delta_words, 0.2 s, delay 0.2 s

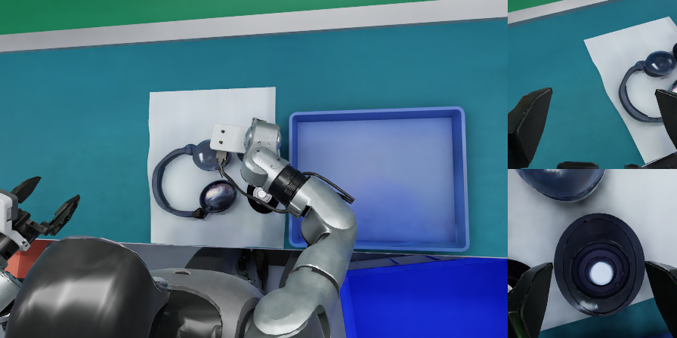R -165 821 116, -29 95 4, 21 2 98, 68. L -477 623 25, 33 60 73, 92 -3 -39, 82. Camera 850, -20 98 9, 98 20 0

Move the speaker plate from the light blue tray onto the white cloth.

R left 3 down 8 away 2 tipaway 1 ccw 1 close 16 L right 0
